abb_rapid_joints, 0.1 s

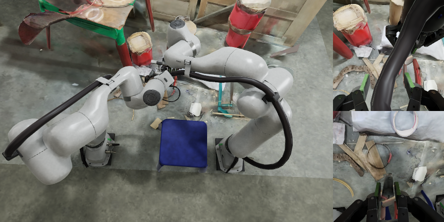R joints 41 6 2 -114 2 117 50, 408 -31 268, -5 0 -100, -10 -99 1, 32. L joints -13 -37 -46 -152 20 150 -68, 319 45 332, 70 -5 -72, -7 -100 -1, 71. Camera -232 3 1274, 35 0 -94, 4 -100 2
T_ROB_R: MoveAbsJ [40.8,5.7,2.4,-113.8,1.9,117.2,49.9], vmax, fine, tool0;
T_ROB_R: g_MoveTo 31.9;
T_ROB_L: MoveAbsJ [-13.5,-36.6,-45.8,-151.6,20.2,150.3,-68.5], vmax, fine, tool0;
T_ROB_L: g_MoveTo 71.1;

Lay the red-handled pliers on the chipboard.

T_ROB_R: MoveAbsJ [40.7,6.2,2.4,-112.6,2.3,116.5,48.9], vmax, fine, tool0;
T_ROB_R: g_MoveTo 0.0;
T_ROB_L: g_MoveTo 70.9;
